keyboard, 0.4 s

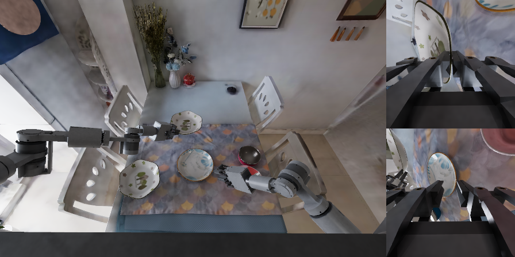R 116 748 350, -42 77 48, 50 64 -59, 26. L -103 755 621, 41 71 57, -42 70 -58, 4. Base. Camera 888, -1 76 65, 100 1 0

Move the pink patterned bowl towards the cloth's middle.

R> d112 r4 w4 k6 q21 l4 z14 L> x4
